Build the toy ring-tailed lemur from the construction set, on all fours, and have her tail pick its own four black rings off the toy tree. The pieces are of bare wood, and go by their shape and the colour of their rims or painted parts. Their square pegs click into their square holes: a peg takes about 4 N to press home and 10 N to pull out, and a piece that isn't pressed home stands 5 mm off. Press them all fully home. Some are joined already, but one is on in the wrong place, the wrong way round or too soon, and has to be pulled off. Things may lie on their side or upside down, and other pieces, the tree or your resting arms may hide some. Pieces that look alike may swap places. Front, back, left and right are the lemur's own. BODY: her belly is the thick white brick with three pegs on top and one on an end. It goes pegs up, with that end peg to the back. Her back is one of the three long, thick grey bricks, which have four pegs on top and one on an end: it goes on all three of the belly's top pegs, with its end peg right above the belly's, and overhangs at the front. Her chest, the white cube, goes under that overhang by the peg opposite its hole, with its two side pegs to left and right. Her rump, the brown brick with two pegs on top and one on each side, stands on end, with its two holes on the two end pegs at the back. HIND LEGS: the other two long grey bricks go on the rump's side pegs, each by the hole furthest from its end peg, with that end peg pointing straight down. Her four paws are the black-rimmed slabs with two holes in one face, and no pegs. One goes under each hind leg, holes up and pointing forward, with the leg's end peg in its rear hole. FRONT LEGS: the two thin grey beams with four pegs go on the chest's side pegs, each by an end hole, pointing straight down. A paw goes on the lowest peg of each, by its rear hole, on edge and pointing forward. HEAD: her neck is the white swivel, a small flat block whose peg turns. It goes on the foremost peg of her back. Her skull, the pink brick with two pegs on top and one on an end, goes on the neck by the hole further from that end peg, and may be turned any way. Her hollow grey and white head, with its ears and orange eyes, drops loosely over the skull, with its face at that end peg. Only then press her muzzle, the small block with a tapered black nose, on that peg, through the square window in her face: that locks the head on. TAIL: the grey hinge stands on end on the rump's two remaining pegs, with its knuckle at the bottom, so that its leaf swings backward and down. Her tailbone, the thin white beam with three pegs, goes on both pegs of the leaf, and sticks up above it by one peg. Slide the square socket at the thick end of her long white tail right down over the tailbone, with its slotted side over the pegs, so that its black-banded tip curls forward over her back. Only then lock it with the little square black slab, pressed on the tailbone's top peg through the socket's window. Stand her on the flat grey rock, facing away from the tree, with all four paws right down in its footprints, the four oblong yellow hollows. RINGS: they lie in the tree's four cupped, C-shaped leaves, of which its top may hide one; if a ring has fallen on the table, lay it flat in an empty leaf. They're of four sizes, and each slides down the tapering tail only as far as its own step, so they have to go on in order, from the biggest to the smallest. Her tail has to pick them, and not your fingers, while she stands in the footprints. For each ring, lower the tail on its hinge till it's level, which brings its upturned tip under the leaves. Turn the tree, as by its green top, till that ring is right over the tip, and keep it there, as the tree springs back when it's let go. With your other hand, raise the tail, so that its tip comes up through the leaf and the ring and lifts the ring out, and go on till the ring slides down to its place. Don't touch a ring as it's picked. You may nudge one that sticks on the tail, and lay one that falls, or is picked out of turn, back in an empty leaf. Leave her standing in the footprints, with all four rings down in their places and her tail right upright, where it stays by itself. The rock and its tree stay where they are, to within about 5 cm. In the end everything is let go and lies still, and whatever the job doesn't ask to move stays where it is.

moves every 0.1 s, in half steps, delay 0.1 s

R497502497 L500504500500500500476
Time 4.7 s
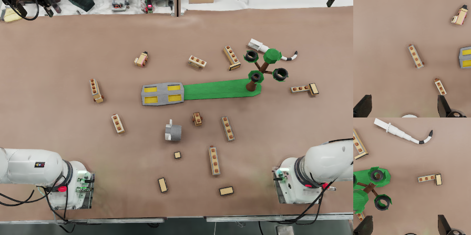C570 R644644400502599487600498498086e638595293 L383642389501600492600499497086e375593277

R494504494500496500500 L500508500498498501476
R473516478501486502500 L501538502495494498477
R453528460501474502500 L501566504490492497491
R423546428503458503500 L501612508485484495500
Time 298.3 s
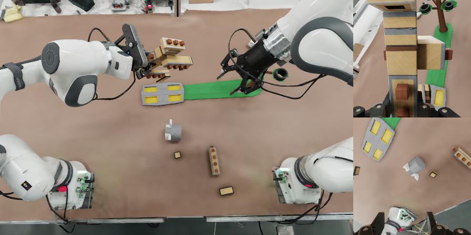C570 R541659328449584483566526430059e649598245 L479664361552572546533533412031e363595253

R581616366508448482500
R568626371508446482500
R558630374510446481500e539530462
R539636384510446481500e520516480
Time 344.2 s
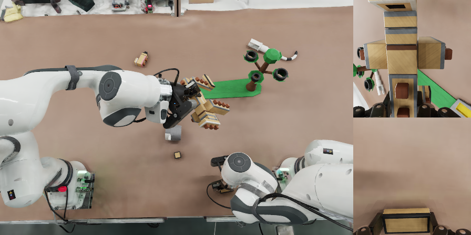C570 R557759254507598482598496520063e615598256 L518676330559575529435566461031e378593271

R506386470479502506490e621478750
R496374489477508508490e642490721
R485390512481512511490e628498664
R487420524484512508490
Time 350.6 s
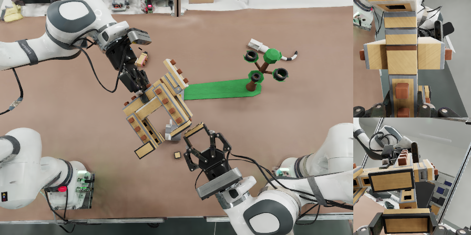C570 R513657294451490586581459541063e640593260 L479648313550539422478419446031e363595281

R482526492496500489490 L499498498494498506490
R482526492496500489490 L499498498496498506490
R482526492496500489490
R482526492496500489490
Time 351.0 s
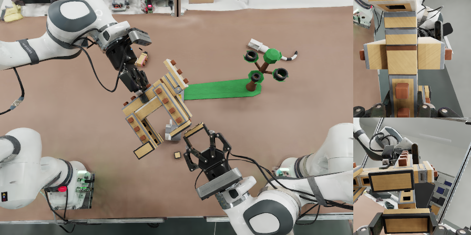C570 R513656294451490586581459541063e640593261 L479648313549538422480417447031e364595281

R482526492496500489490
R483526494496500489490
R488520496495500493490
R495514498
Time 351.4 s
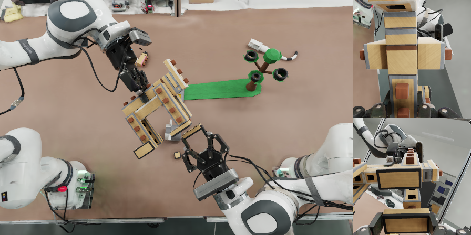C570 R512658293450492586580456542063e638593261 L479648313549538422481417448031e364595281

R499508496
R501504497
R503502497
R503502497
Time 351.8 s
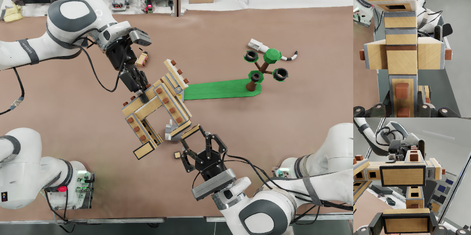C570 R511659294450493587579456542063e637593261 L479648313549538422482416448031e364595281

R503502497
R498504501
R496506506
R496506506
R492506507500498500490
R488506509501498502490
R488504507
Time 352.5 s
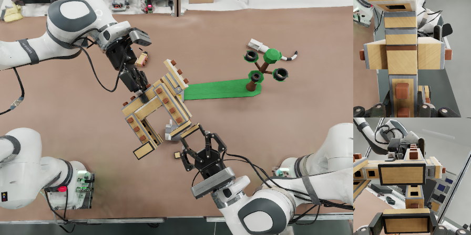C570 R510660295451493587579456541063e636593262 L479648313549538421482416448031e364595281

R489504506
R492502503
R494500502
R496500501
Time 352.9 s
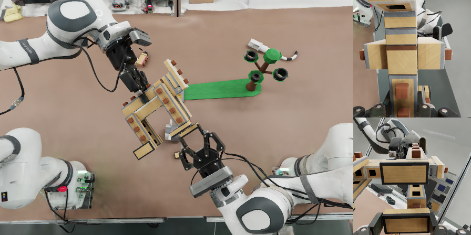C570 R510661295451493587579455541063e635593262 L479648313549538421482416448031e364595281

hold
hold
hold
hold
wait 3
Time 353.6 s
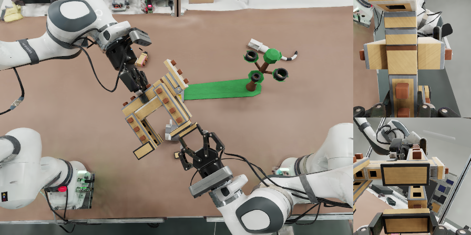C570 R509660295450493586579456542063e635593262 L479648313549538422482416448031e364595281

hold
hold
hold
hold
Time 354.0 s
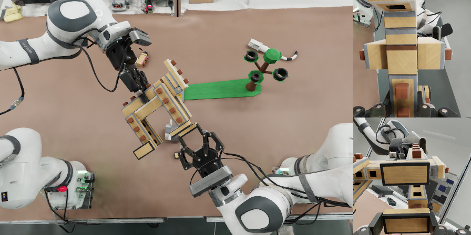C570 R509661295450493586580456542063e635593262 L479648313549538422482416448031e364595281

R499498503
R496496506
R496496506
R497496503
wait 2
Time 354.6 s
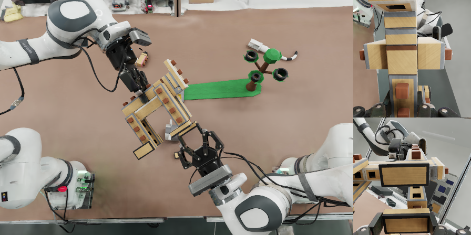C570 R508660296450492586580456542063e634593262 L479648313549538422482416448031e364595281

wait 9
R499500503
R498498505
R498498505
hold
hold
hold
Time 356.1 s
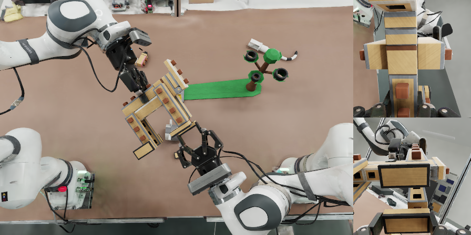C570 R508660297450493586580457542063e634593262 L479648313549538422482416448031e364595281

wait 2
R499498503
R497498503
R496498506
R496498506
R496498506
R496498506
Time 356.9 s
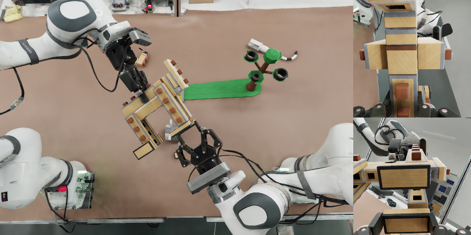C570 R507660298450492586580457542063e634593262 L479648313549538422482416448031e364595281

R494498506
R493496511 L501502497
R492494514 L502502493
R493494511 L502502493
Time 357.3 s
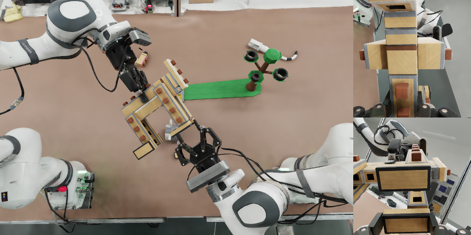C570 R507659299450492586580457542063e634593262 L479648313549538422482416448031e364595281

R493494511 L502504489498502501490
R493494511502502499490 L505504483
R493492511 L506506481498504501490
R494492513 L506506476498506501490
R493490515 L506508475496506501490
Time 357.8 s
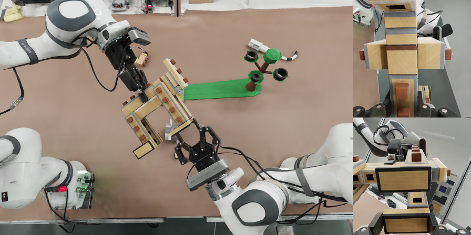C570 R506659299450492586580457542063e634593263 L479648313549538422482416448031e364595281

R494490517 L506508475496506501490
R495492515 L506508476496506501490
R495492515 L506508476496506501490
R495492515 L506508476496506501490
R495492515 L506508476496506501490
R495492515 L506508476496506501490
R495492515 L506508476496506501490
R495492515 L506508476496506501490
R495492515 L506508476496506501490
R495492515 L506508476496506501490
R495492515 L506508476496506501490
R495492515 L506508476496506501490
R495492515 L506508476496506501490
R494490517503504501490 L507508472496506501490
R492488520 L506510470497508503490
R492488520 L506510470497508503490
R492488520 L506510470497508503490
R492488520 L506510470497508503490
R492488520 L506510470497508503490
R492488520 L506510470497508503490
R492488520 L506510470497508503490
R492488520 L506510470497508503490
R492488520 L508510469497508503490
R492488520 L508510469497508503490
R492488520 L508510469497508503490
R492488520 L506510470497508503490
R492488520 L508510469497508503490
R495492515 L506508476496506501490
R497496510500502500490 L506508481498504501490
R499496509 L505508483
R501498504 L504506488
R502502499 L504504492498502501490
R504502499 L504504492
R505504496 L503504497
R505506492 L503502501500500500490
R505506492
R506506494
R506506494
R506506494
R505506492
R505506492
R506506494
R506506494
R506506494500502500523
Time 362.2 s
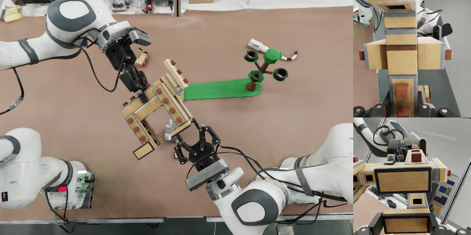C570 R506659299450492586580457542063e634593263 L479648313549538421482416448031e364595281

R506506494500502500523
R506506494500502500523
R506506494500502500516
R508506497 L501502502
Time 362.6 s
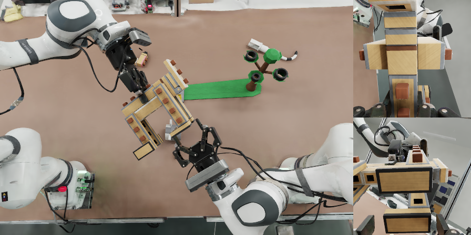C570 R506659299449492586579457543084e634593263 L479648312549538421481416448031e364595281

R508504499 L501502504
R506504500 L501502504
R504500501
hold
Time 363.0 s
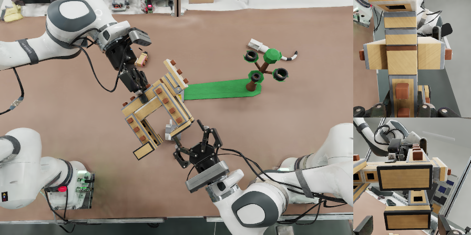C570 R506659298450492586580456542086e633593263 L479648312549538421482416448031e364595281

hold
hold
hold
hold
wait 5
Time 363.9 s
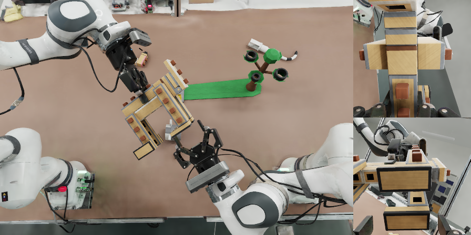C570 R507659298450492586580457542086e633593262 L479648313549538422482416448031e365594281

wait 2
R502500499 L501502504502500499490
R503500497 L501506508503500501490
R510502481 L504528528515498507490
R518502468 L506548551528498511490
R532504452497500499500 L508586586549496523490
R542506440 L511614613565496532490
R552506468491502493500 L514634633574498539490
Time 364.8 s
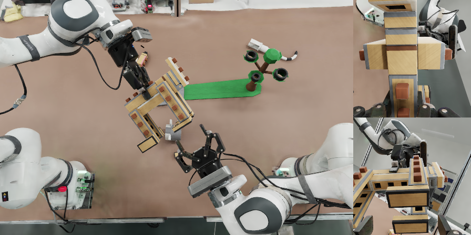C570 R509661294451494587580458542086e634593262 L480655321549551429488423437031e368594281

R558506502485504488500 L517640645578500544490
R566506565472508481500 L517644651578504550490
R570506611461512474500 L516642656577504553490
R581504645450514474474 L517638658572504557490
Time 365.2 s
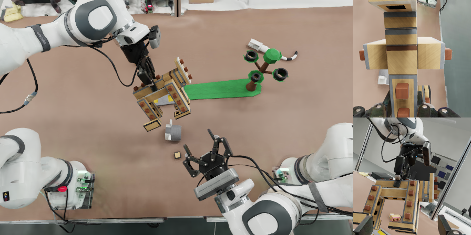C570 R516665295456507590580458543086e641593262 L481677341534582455502451413031e380595283

R589504657446514475474 L518634661569504560490
R600508653441512479476 L516630654562504560490
R607514648440512481492 L518626649559504557490
R614518637438512487500 L517618622547504547490
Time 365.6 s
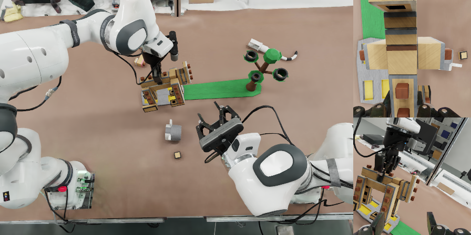C570 R528668319469540586580461546060e659595266 L483699361507598483510482402031e399599286

R618520631437512491500e602540499 L514608597538504535490
R622518619439510497500e595542497 L509584567525502523490
R624516612441510500500 L504560547519502512490
R607510589450508503500 L502524533515502505490
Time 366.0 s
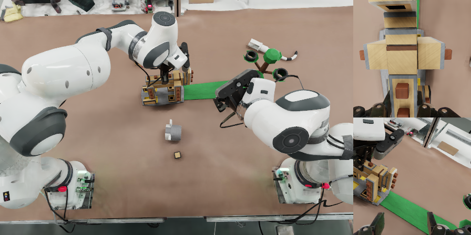C570 R546672340481570569583474550060e672600269 L485719372489599497511498401031e416608289

R590506567460506506500 L501500525511504502490
R556496541477502506500 L501482519511504500490
R532488524489500504500 L502476518511504500490
R516482513 L502478516511504500490
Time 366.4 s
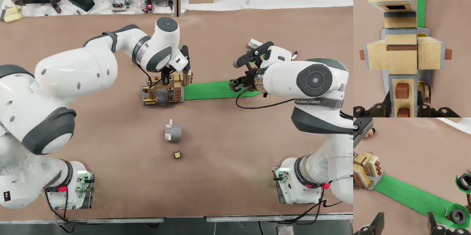C570 R559676350483584551586488549060e680604271 L484723374488599498511499401031e419610290

R507480508 L501478515511504500490
R505478509504496499500 L501480515509504501490
R506478511506496498500 L500480513509504501490
R506478511506496500500 L500480513509504501490
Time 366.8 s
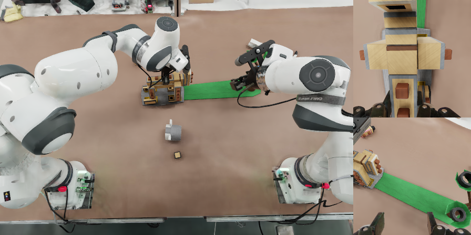C570 R560676350482585550586489549060e681604271 L485723374488599498511500401031e419610290

R506478511506496500500 L500480513509504501490
R506478511506496500500 L500480513509504501490
R506478511506496500500 L500480513509504501490
R506478511506496500500 L500482511509502501490
R506478511506496500500 L498484507506502500490
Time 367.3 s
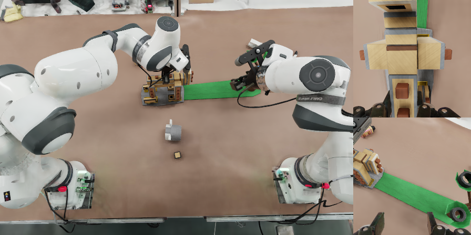C570 R560676350482585550586489549060e681604271 L485722375487599500510502400031e419610290

R506478511506496500500 L498488501
R507482508 L497490497
R504490505 L496492495
R503494503 L496492495
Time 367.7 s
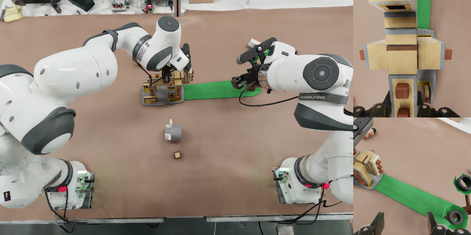C570 R560674351481584551585488551060e682605270 L485721376487599502509503400031e419610290

L494492496
L494492496
L495492498
L494492496
L496492495
L496492495
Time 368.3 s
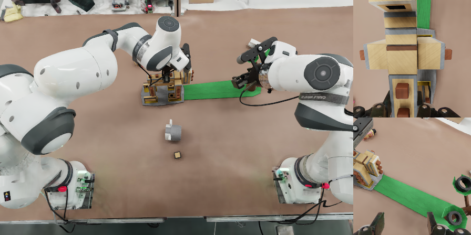C570 R561674352481584551585488551060e682605270 L485721376487599502509503400031e419610290

L496492495
L496492495
L494492496
L494492496
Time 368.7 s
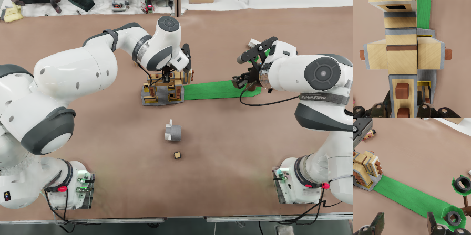C570 R561673352482584551585488551060e682605270 L485721376487599502509504400031e419610290

L494496496
L494500494
L494502494
L494502494
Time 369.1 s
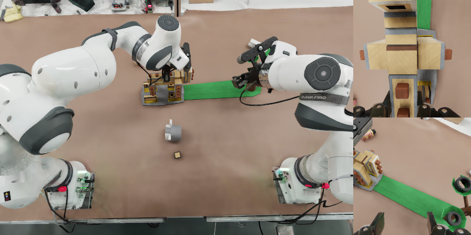C570 R561673352481584551585488551060e682605270 L485720377488599503509504400031e418609290

L494502494
L494506489
L497510486
L498514482
L498516482
L496514484
L494508489
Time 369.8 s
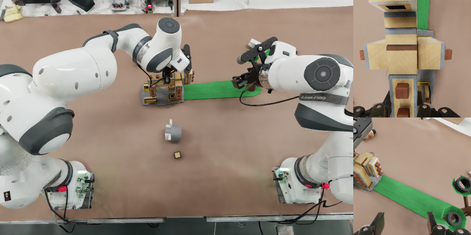C570 R561673352481584552585487551060e682605270 L486722375488599502509504400031e418609290

L493504492
L494502494
L494502494
L494502494
L494502494
L495500493
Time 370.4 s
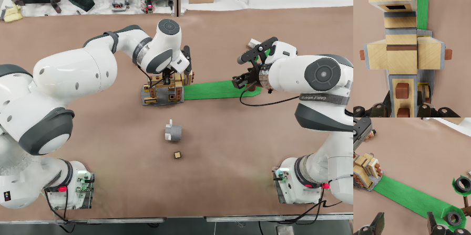C570 R561673352481584552585487551060e682605270 L486723375488599503509504400031e418609290

L496500495
L499498496
hold
hold
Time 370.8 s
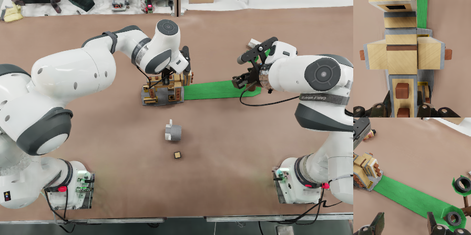C570 R561673352481584552585487551060e682605270 L485723374488599502509503400031e418609290

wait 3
L501506497
L502510499
L500510500
L501508502
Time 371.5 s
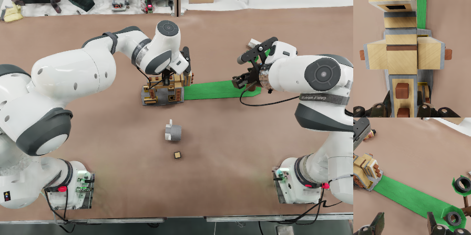C570 R561673352481584552585487551060e682605270 L485723374488599503509504400031e418609290

L501506502
L501504504
L503504503
L503504503
L503504503
L501504504
L503504503
L503504503
L501504504
L501504504
L501504504
L501504504
L501504504
L501504504
L501504504
L501504504
L501504504
L501504504
L501504504
L501504504
L503502503
L503502503
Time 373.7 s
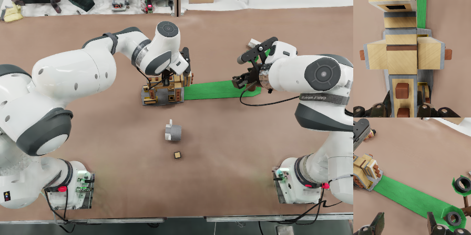C570 R561673352481584552585488551060e682605270 L485724374488599503509504400031e418609290

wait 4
L503502503500502500490
L502504506
L501504504
L501504504
L501502504
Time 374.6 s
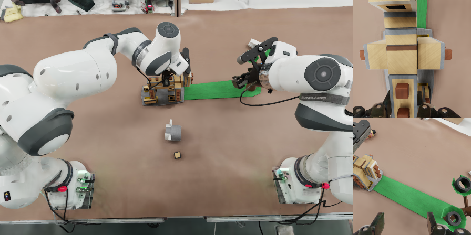C570 R561673352481584552585488551060e682605270 L485724374488599503509504400031e418609290

hold
hold
hold
hold
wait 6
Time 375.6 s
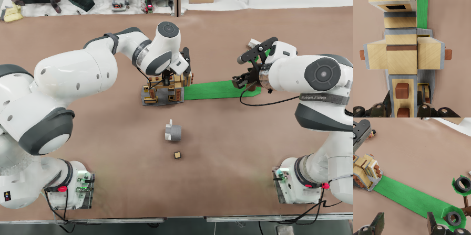C570 R561673352481584552585488551060e682605270 L485725374488599503508504400031e418609290

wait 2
L501504497
L501506497
L501508497
L501510497
L501510497
L501512497
L501514497
L501516497
L501516497
L501516497
L501516497
L501516497
L501516497
L501516497
L501516497
L501516497
L501520497
L501522497
L501522497
L501522497
L501522496
L501522496
L501522496
L501522496
L501522496
L501522496
L501526496
L501528496
L501528496
L501528496
L501528496
L501528496
L501528496
L501528496
L501528496
L501528496
L501532496
L501534496
L501534496
L502534495
L502534495
L502534495
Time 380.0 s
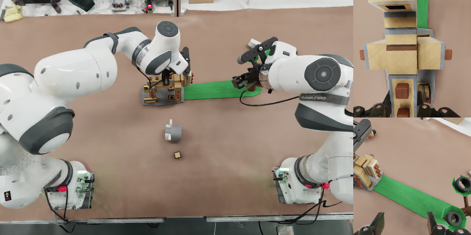C570 R561673352481584552585488551060e682605270 L485725375488599503508504400031e418610290

L502534495
L502534495
L502534495
L502534495
L502528495
L502520495
L502514495
L502508495
L502500495
L502494495
L502488495
L502482495
L501474496
L499468496501500502490
L497470497
L494472496
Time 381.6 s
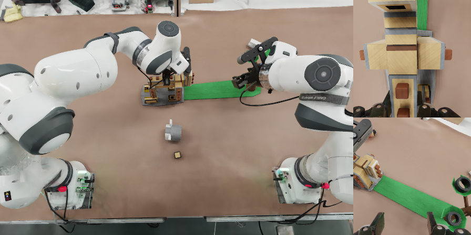C570 R561673352481584552585488551060e682605270 L486724375488599503507504400031e418610290

L492476496
L492478495
L492478495
L492478495
L492478495
L492478495
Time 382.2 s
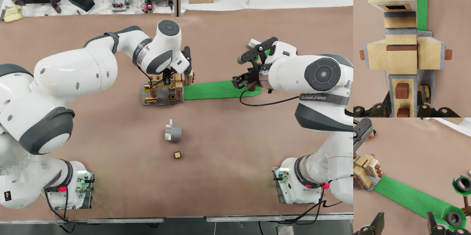C570 R561673352481584552585488551060e682605270 L486723375488599503507504400031e418610290

L492480496
L492482496
L492486495
L492488495
